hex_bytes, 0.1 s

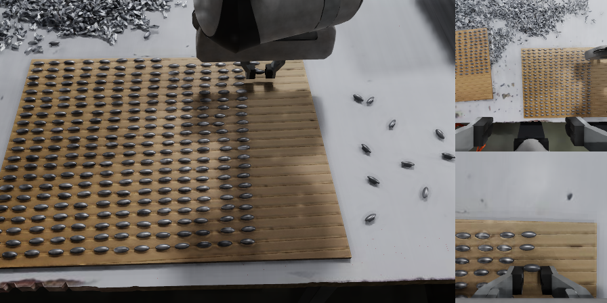R 66 470 475, 0 100 -1, 100 0 7, 18. L -258 182 325, 0 100 1, 100 0 2, 78. Camera 499, 2 83 56, 100 -3 0

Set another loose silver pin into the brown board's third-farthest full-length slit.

8027F6810800800800CD8800800800800800800000
